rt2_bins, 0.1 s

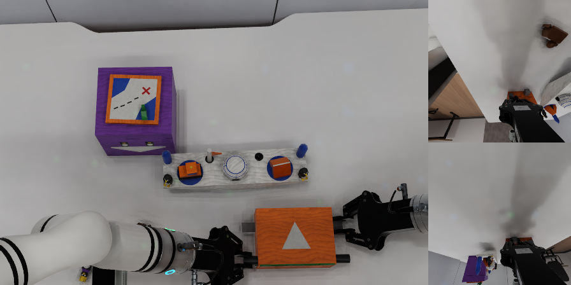R 306 -135 20, 5 71 -71, -100 6 -1, 16. L 260 25 42, -3 -64 -76, 100 -6 0, 13. Camera 162 78 931, 31 -2 -95, -8 -100 0

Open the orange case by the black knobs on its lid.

0 128 128 128 128 128 128 255 131 128 136 128 128 128 255
